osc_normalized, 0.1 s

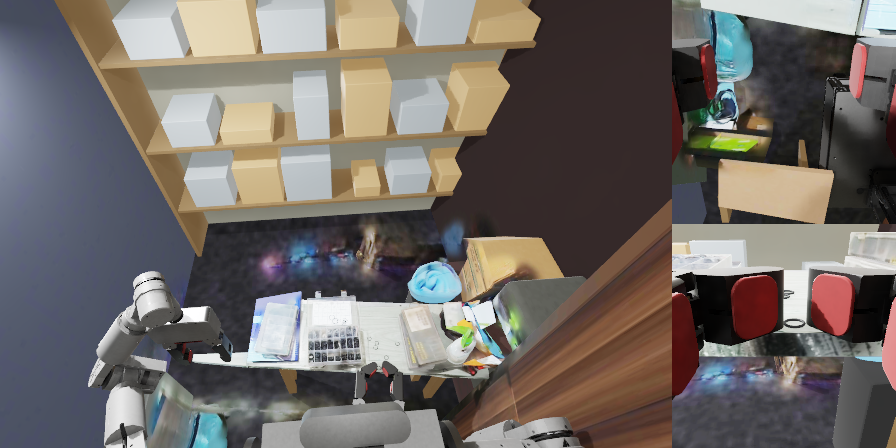R 358 -131 20, 99 -12 -3, -12 -99 -1, 2. L 376 428 144, -1 0 -100, -4 -100 0, 106. Camera -47 22 1266, 65 -3 -76, -7 -100 -2

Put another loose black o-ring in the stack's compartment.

[0.001, 0.000, 0.025, -0.001, 0.005, -0.003, 1.00, 0.000, 0.000, 0.000, 0.000, 0.000, 0.000, -1.00]
